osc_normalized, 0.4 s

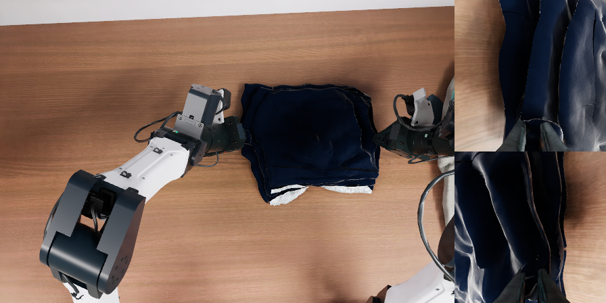R 370 -313 72, 38 47 -79, -12 -83 -55, 9. L 398 -16 60, 34 -59 -73, -6 -79 61, 12. Camera 34 23 910, 36 -1 -93, -5 -100 -1

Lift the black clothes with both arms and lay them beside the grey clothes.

[-0.008, -0.040, 0.025, 0.025, -0.015, 0.000, 0.00, 0.000, 0.031, 0.022, -0.036, -0.007, 0.005, -0.02]
